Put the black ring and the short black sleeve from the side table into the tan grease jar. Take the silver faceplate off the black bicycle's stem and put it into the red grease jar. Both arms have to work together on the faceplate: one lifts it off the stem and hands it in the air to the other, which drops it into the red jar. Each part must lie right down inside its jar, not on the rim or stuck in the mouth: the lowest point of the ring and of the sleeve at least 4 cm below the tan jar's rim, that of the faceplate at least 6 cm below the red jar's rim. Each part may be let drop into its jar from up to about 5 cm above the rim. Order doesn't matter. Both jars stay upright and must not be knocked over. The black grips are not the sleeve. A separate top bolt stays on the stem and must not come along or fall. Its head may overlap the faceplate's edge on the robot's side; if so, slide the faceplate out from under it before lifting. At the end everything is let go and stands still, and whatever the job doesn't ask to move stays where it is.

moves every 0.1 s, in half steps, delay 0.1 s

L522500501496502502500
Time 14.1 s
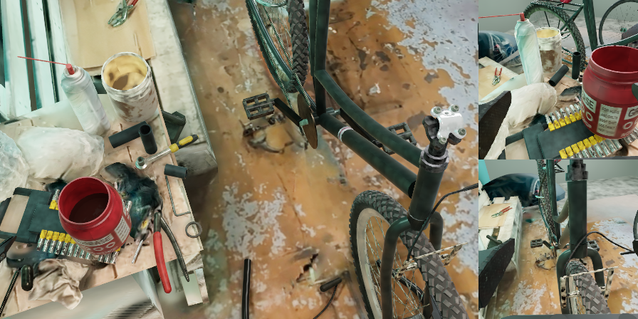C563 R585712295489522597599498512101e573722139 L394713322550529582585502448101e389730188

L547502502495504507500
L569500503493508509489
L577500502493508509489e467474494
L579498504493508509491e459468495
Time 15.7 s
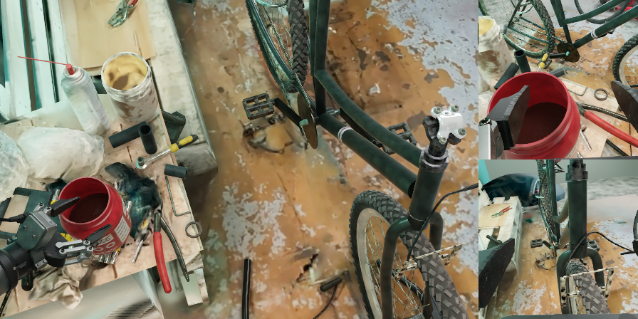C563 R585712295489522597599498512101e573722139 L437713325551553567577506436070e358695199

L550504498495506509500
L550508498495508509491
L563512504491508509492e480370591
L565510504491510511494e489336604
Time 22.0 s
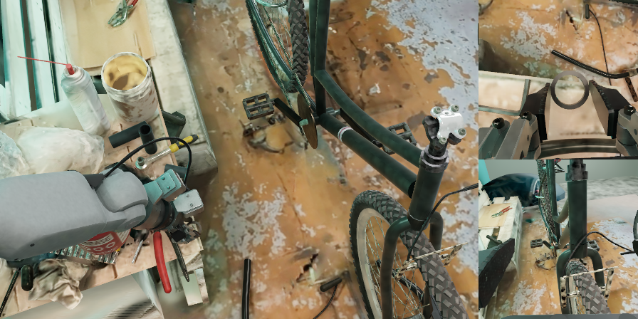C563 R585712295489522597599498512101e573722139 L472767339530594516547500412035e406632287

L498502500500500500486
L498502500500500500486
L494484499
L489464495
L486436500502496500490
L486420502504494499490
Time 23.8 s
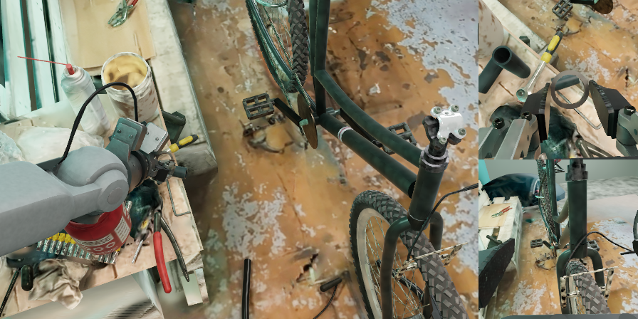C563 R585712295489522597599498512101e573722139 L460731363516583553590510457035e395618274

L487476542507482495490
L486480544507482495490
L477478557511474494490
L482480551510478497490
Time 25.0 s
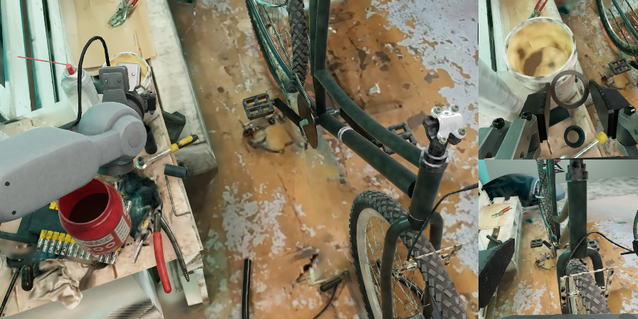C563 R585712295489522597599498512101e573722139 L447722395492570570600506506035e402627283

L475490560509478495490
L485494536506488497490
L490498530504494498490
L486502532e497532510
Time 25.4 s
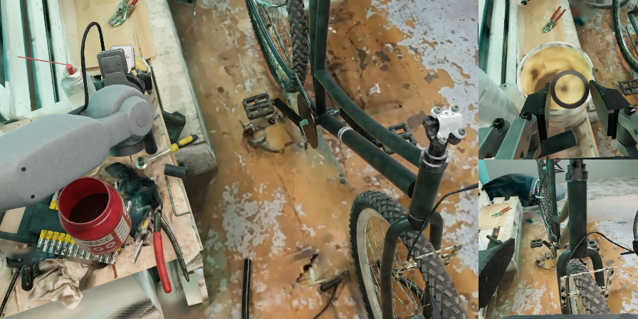C563 R585712295489522597599498512101e573722139 L443721405485567572598503518035e405633287

L486504532502496498490e497534510
L487504526
L490502519
L494500517502498500490
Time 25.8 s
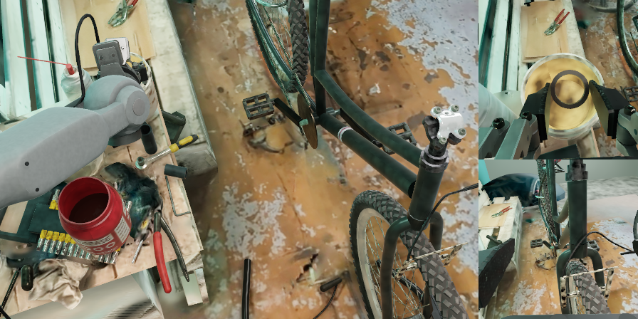C563 R585712295489522597599498512101e573722139 L440722410484567572598502520035e405638289

L496502515
L496502515e499520504
L494500515502498498490e497522504
L494500513
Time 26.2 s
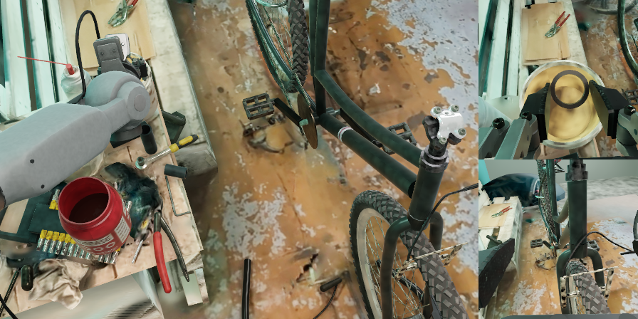C563 R585712295489522597599498512101e573722139 L439723413483566573598502521035e406640290

L495500509
L499498504
hold
L504498499
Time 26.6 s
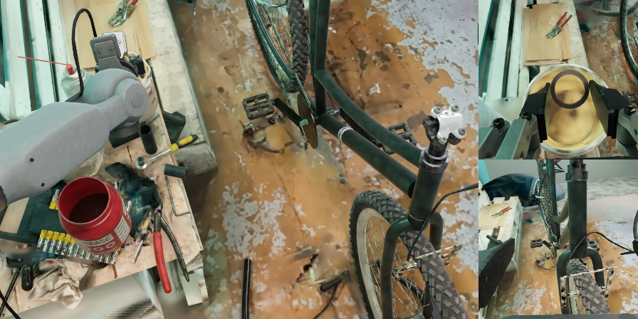C563 R585712295489522597599498512101e573722139 L438723414483566573598501522035e406641290

L504498499
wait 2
R497494510500506500500 L502498500500500500516
R493486521502512502500 L500498500500500500516
R480474535504516501500e515510522 L500498500500500500513
R477468543504522501500e526512533
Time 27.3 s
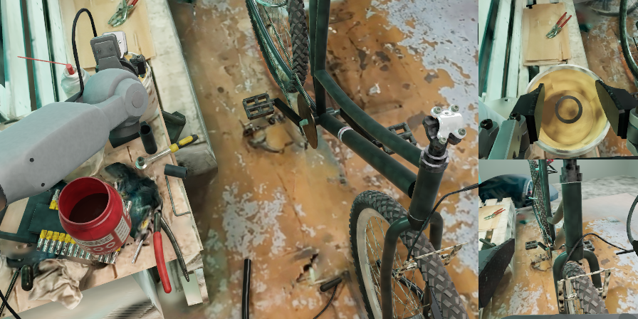C563 R585710298496522597600499504101e572725142 L438723415483566573598501522048e406641290

R468466547504520501500 L517498474495486495500
R464462547506520503500 L532498448490474487500
R474472534504514503500e525518549 L540494463495484491500e496512502
R472470534504512503500e535512556 L533494461495484491500e492522503
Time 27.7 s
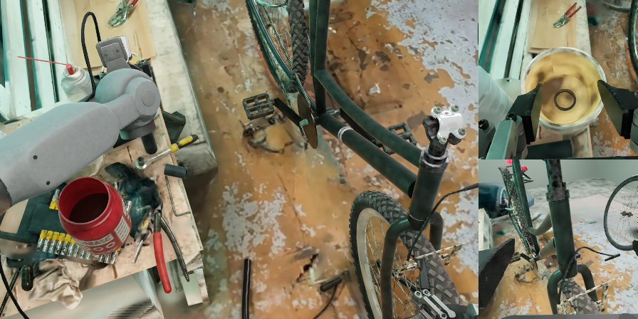C563 R582705307513520597599500487101e575731153 L442722409478570568595498533050e407641291

R479472541504520499500 L533502445490474485500
R474474534504512501500 L533500459493482489500
R472472536504512503495e531512581 L537496461494484489500e501522506
R481470541504522501495e540508608 L531498446492474487500e499532506
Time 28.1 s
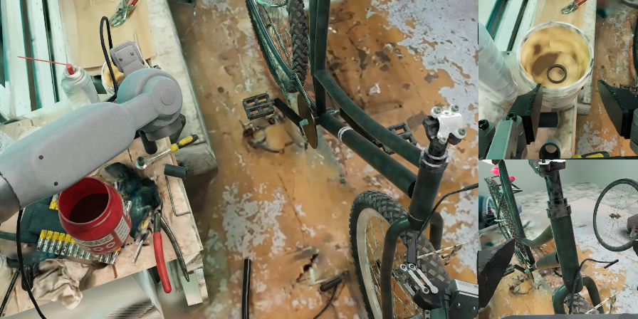C563 R579701313525519595597502475100e579735167 L447721400474575561588493546050e408643291

R474476534504512501500 L531504460493482489500
R473476538504512501500 L537508459492482487496
R484474544502522502500e498512627 L535510445490474485500
R477478537502512502500e517496597 L528504464493484491500e507528507
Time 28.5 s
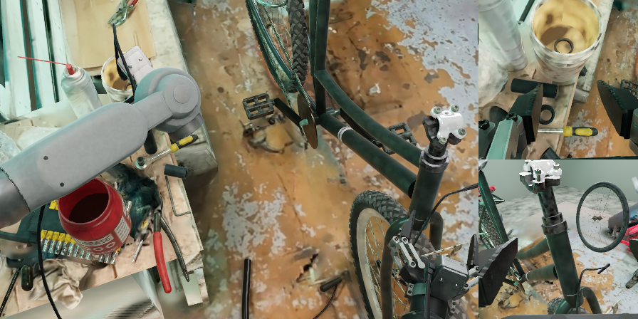C563 R577696320538517591592503460097e582738186 L453721391471581552578489561048e409647293

R479474537504512501500 L530512464493482491500e509536509
R483472542504522501500 L533528447490472485500
R478480535502514502500e475500590 L528518466493482489500
R481480537502514502500e479492583 L526522470493484491500
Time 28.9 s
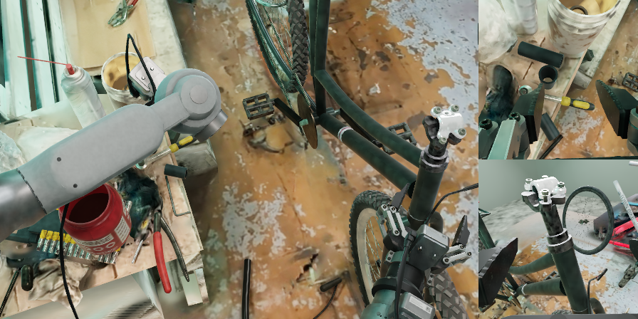C563 R574691328549516586586506449097e577739207 L460724383470585542567487573047e412652294

R489472542504522501500 L525534458490474487500
R481480537502514502500 L524530467493482491500e513534506
R486486534502512502495 L521534473495482491500e511542505
R495482537502518502495 L528550464492474487500
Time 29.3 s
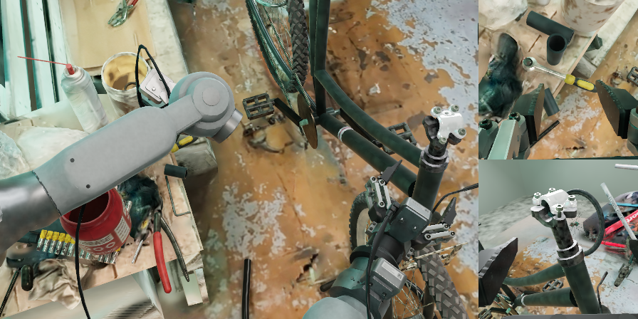C563 R572687334559515579579508440096e570738223 L464729377471589534556487582047e415656295

R491484538500514502500 L526546468491480489500
R499488538502512500500 L521550473491484491500
R507490539502512500500 L513554476493480491500
R507494535500510500500 L511552478493484493500
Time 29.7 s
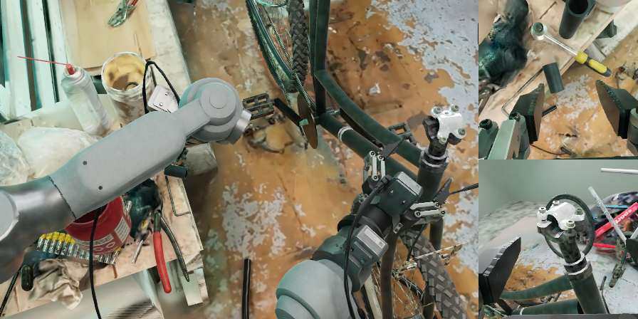C563 R571684342567514573573509432092e562736233 L469738372474593525542487590047e418662296

R512498529500506502500 L503544492498492496500
R517502522 L496538502500496498500
R519502520 L492536503
R516500516 L494528503e502530498
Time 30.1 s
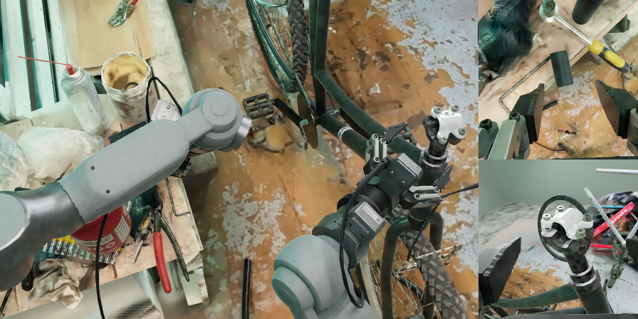C563 R573684347569514571570510430092e560734237 L470746370475594522536488592047e419667296

R514500512500502500500 L496522502500498498500e502528498
R509500511 L500520498
R509500509e519488510 L496516501
R509500509e523488509 L494516501
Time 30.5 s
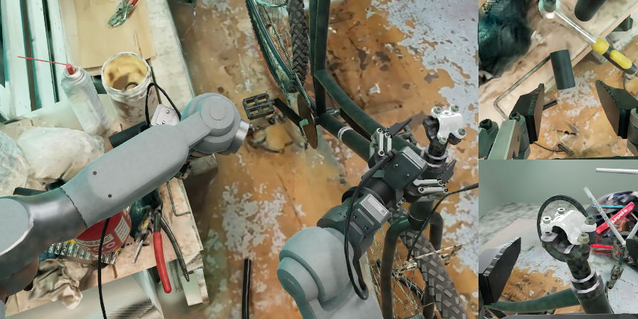C563 R575685350569515571570510429092e561733238 L469750371476595522536488593047e419671296

R509496509 L494518501498498500500
R505500507 L494516503
R504500503 L498508502
hold
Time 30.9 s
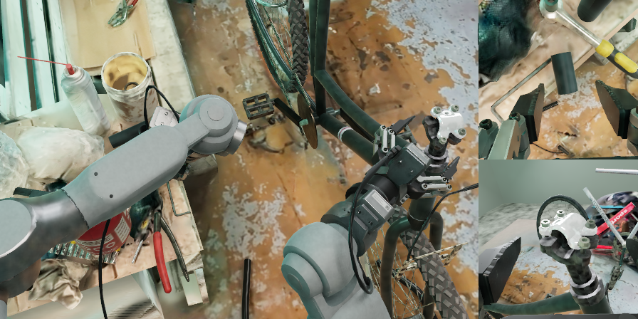C563 R577684351570514570570510429092e564732239 L468753371475595521535489593047e420672296

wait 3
R509500511 L496514501500496500500
R517500520502496502500 L492528501500492500500
R523500523504494501500 L488534500500492500500
R525500519502496502500 L488532500500492500500
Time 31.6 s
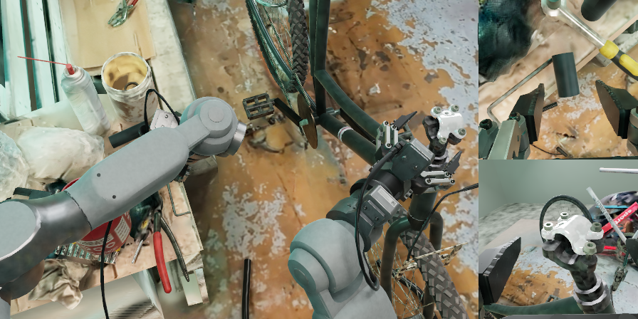C563 R579684354568514572571511431092e566731239 L468756371475595520532489594047e420674296

R516502512 L492520501
R511500511e524488501 L494516503
R512502513502498500500e528488500 L496516502
R513500510 L494518501
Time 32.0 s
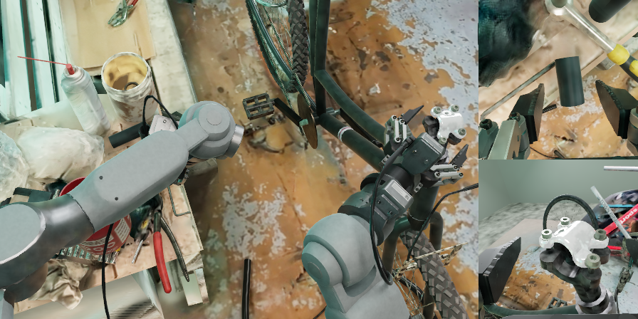C563 R582685357566514573572513432092e570730239 L466760372474595520529488595047e421676295

R507502507 L496512501
R507502507 L496510502
R509500509 L498512502
R511500509 L496516502e506518497
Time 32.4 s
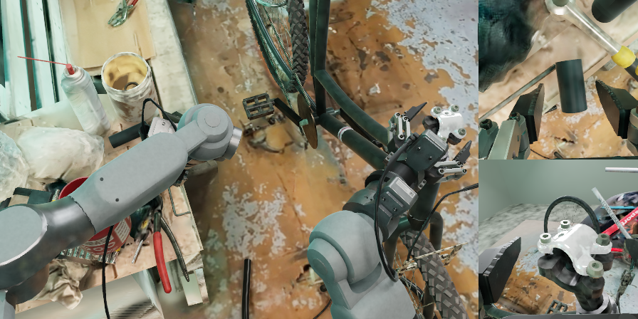C563 R583685359566514574573513433092e572729239 L465763372474595519529488595047e421678295

R511500509 L496514502e504518498
R507500505500500500460e512492502 L498510498498498500464
R502500502500500500460e510494503 L500504500500498500464
R500498500500500498469 L500500500500500500474
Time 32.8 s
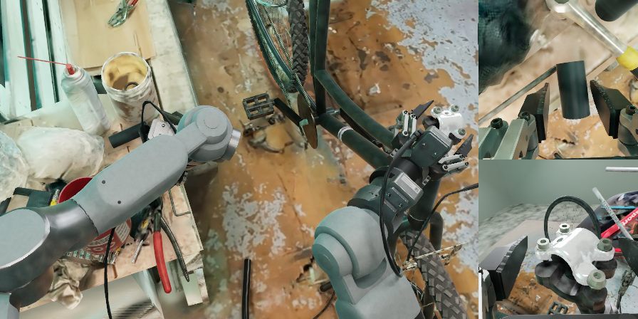C563 R585685360566514574573513433078e573728239 L465765372474595519529489595031e422680295

R498500500500500500478 L498500500500500500486
R500500500500500500478 L498500500500500500486
R500500500500500500478 L498500500500500500486
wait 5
R500498502 L504480498
R501498506 L507460495
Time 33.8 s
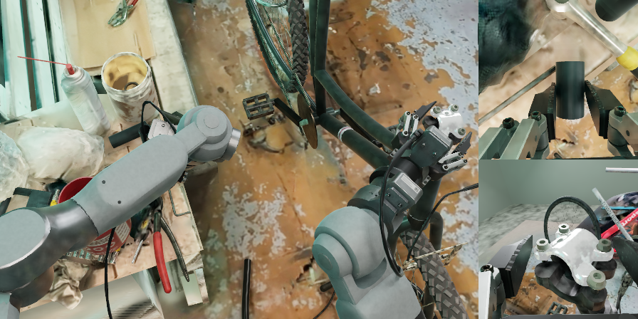C563 R585685360566514574573513433074e574728239 L465765372474595519529489595026e421679295

R503498508 L510438499502502502490
R501498508 L510426501504506503490
R501498506 L508442503502506502490
R501496506 L502444512505514505490
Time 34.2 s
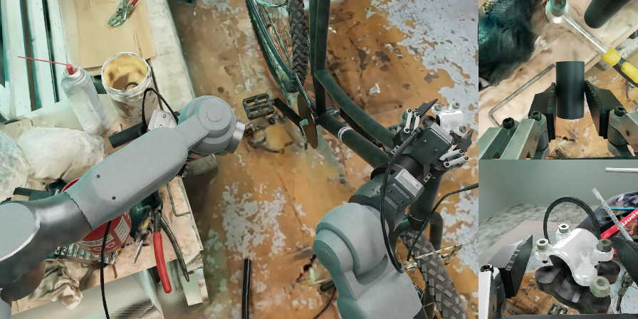C563 R586685361566514574573513432074e574727240 L466754372473594520531489594026e420674296

R501492506 L492438519507522511490
R500484502 L489430526510528513490
R500476500 L488434530510530515490
R499460496 L482438533512532517490
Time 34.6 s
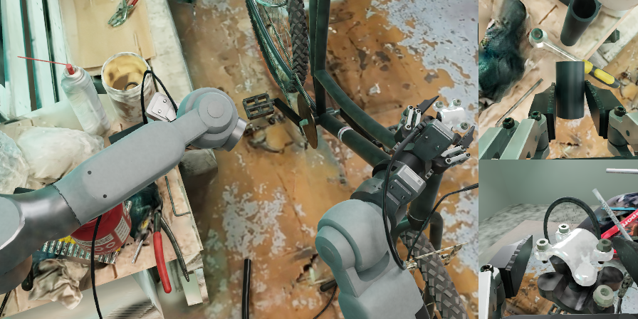C563 R586684362566514574573512433074e574726241 L465742375470591529547487587026e417667296

R497448492e509478523 L484440534512534515490e475452495
R489450491502494498490e518480512 L480444535512534515490e473452493
R481456490501488494490 L477444539512532517490
R462478489499482492490 L473452542510532517490
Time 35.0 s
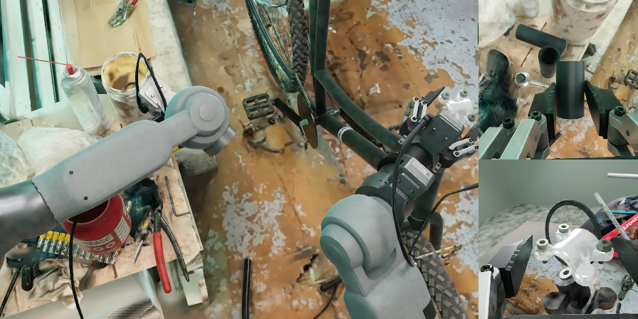C563 R585676361564514575575511434074e576723244 L461731382470584544568487572026e411659294

R452488486499476490490 L473458544510532517490
R446500487498472488490e556492463 L466466549512532517490
R446500485498474488490e566482461 L464472551510532515490
R446500485498474486490 L458478552510530515490
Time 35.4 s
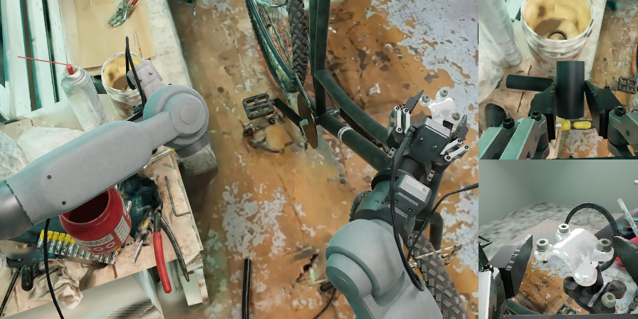C563 R576674359551511585585505448074e584722239 L455723391473577558585491553026e405655292

R442500485498472488490 L457482556510528515490e470480486
R466502488499482492490 L470492534505518509490e483484490
R466502490499484494490e556462481 L466490537507516511490
R461502491499480492490e566448479 L468488547509522511490
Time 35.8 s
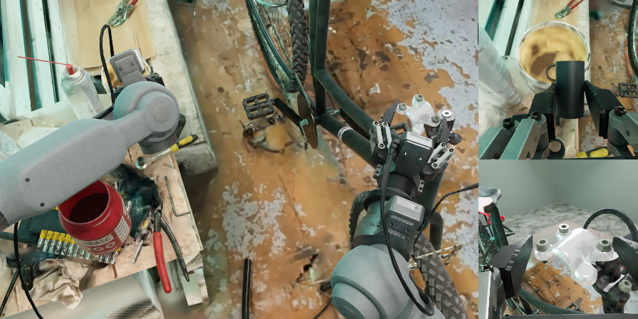C563 R567675356538509592593499462074e592719233 L448721400478571567593496536026e400653290

R464494490501484490490 L464494537505516509490
R471496492501488494490 L470500530503508506490
R475498493499488496490e535462491 L480502529502504504490
R483498494499490496490e541452491 L479504527502502502490
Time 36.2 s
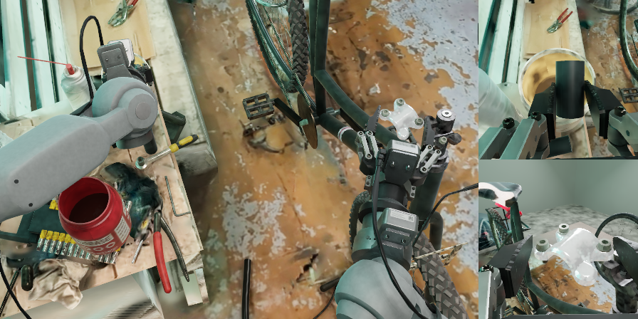C563 R560676355528508596596494472074e601712230 L442720407481567572597500525026e397652288

R485494496501494494490 L485506522
R483498496499494496490 L486506518500502502490
R487498496500494498490e522468497 L490504515
R492496497e526462497 L492504513
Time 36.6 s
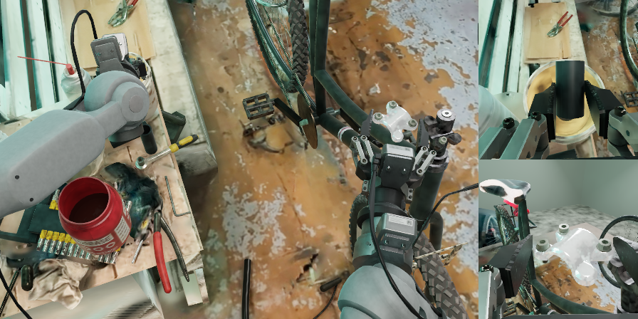C563 R558676354524508597597492477074e606706229 L439721411482566573597500524026e398653289

R490494497501496496490 L494504513500502502490
R488498498499494496490 L492504513
R492498497 L491504509
R494496497e510480501 L495502505
